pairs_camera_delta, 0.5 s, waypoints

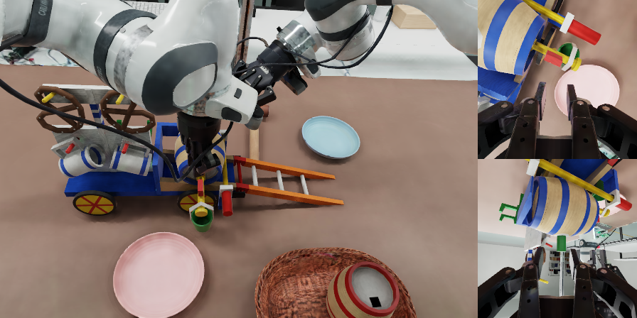R -20 -129 737, -75 66 10, 54 69 -48, 36. L -87 15 635, -14 61 78, 50 72 -48, 23. Camera 745, 10 -66 -75

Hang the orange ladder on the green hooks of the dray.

R: position x=+94 y=-15 z=+2 rotation rx=+3.6 ry=+4.9 rz=-5.2 grip=-1 | L: position x=+65 y=-35 z=+28 rotation rx=+5.5 ry=-8.9 rz=-9.1
